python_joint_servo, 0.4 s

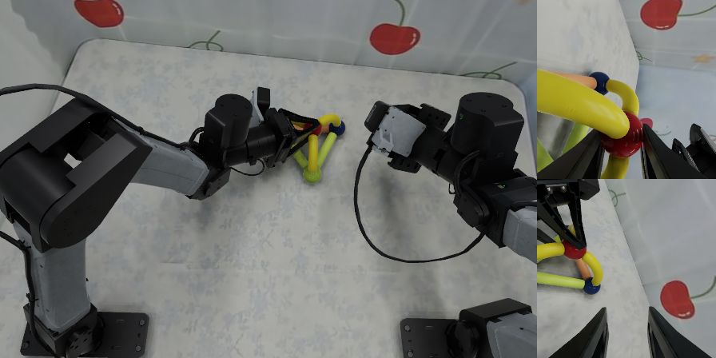R joints 15 69 30 11 -16 -57, 337 -174 158, 75 48 -45, 64 -38 67, 36. L joints -38 120 51 49 24 -82, 361 -60 79, 43 -85 -30, 14 -26 95, 34. Camera -11 2 696, 40 2 -92, 2 -100 -1
right.servo_j([0.255, 1.198, 0.519, 0.190, -0.282, -0.992])
right.gripper.move(0.036)
left.servo_j([-0.663, 2.093, 0.898, 0.859, 0.419, -1.436])
left.gripper.move(0.034)

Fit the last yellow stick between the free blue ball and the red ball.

right.servo_j([0.249, 1.173, 0.533, 0.064, -0.281, -1.008])
left.servo_j([-0.660, 2.098, 0.893, 0.868, 0.426, -1.435])
left.gripper.move(0.000)
